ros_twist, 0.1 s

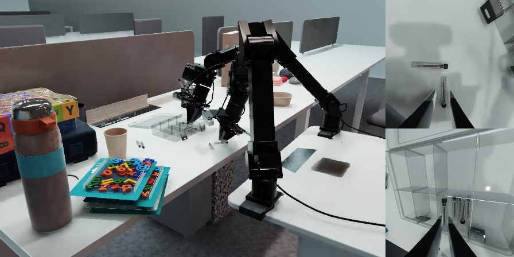R 434 31 45, 17 38 -91, -4 -92 -39, 8. L 274 51 21, 31 12 -94, 78 -60 18, 21. Camera -282 964 465, 56 -75 -36, -80 -60 0

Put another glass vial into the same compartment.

right_twist: {linear: {x: 0.004, y: 0.002, z: -0.003}, angular: {x: -0.02, y: 0.02, z: 0.03}}
right_gripper: {position: 0.023}
left_twist: {linear: {x: 0.003, y: 0.005, z: -0.003}, angular: {x: -0.01, y: 0.00, z: 0.05}}
left_gripper: {position: 0.014}
